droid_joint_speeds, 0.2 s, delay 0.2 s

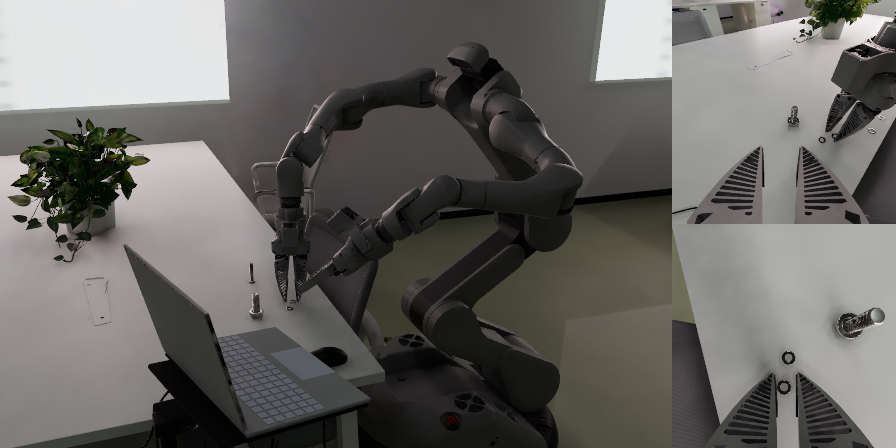R joints 36 3 -105 -50 59 -58 37, 569 92 22, 7 20 -98, 95 -31 0, 25. L joints 46 74 3 -106 -52 40 -38, 578 277 143, 54 -53 -65, -70 -71 0, 46. Camera 1030 1682 829, -33 -88 -34, -94 35 0

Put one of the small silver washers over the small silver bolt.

[0.00, 0.00, 0.00, 0.01, -0.01, 0.00, 0.01, 0.79, 0.00, 0.00, 0.00, 0.00, 0.00, 0.00, 0.00, 0.61]
